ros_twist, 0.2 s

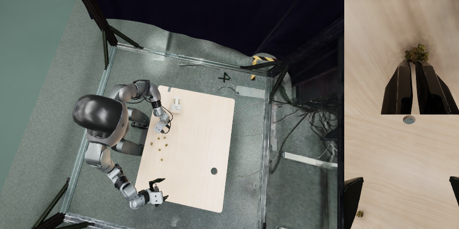R 305 -261 221, 72 36 -60, 40 -91 -7, 82. L 201 99 15, -4 -9 -99, -91 41 0, 6. Camera 290 -25 1043, -5 19 -98, 97 23 0

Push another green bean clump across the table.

right_twist: {linear: {x: 0.000, y: 0.000, z: 0.000}, angular: {x: 0.00, y: 0.00, z: 0.00}}
right_gripper: {position: 0.082}
left_twist: {linear: {x: -0.046, y: -0.107, z: 0.001}, angular: {x: 0.03, y: 0.00, z: 0.03}}
left_gripper: {position: 0.005}
